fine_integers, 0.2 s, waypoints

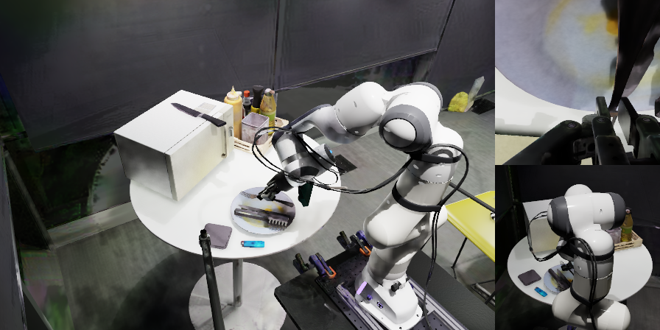R 467 177 72, 48 43 -76, -67 74 -1, 15. Camera -372 732 1031, 67 -39 -63, -50 -86 0
46698,17656,7186,-8938,22950,3173,1503

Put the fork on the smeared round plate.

47001,17719,5323,-8999,23006,3283,0
